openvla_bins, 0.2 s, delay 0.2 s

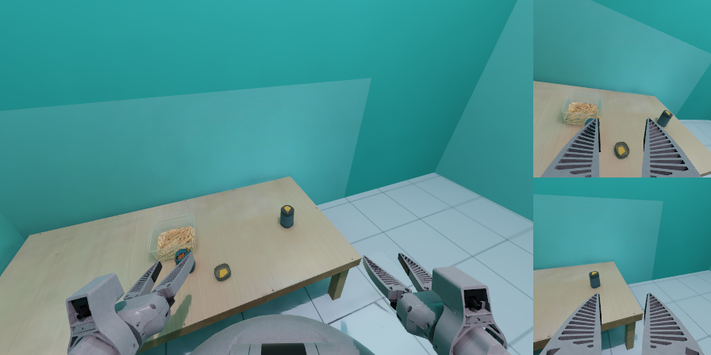R 274 194 499, -5 -23 97, 100 -6 3, 75. L -215 199 497, 5 -25 97, 95 -30 -13, 74. Base. Camera 684, -1 -84 -54

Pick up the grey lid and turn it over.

113 132 136 126 117 120 164 131 127 132 131 135 136 158 128 128 128
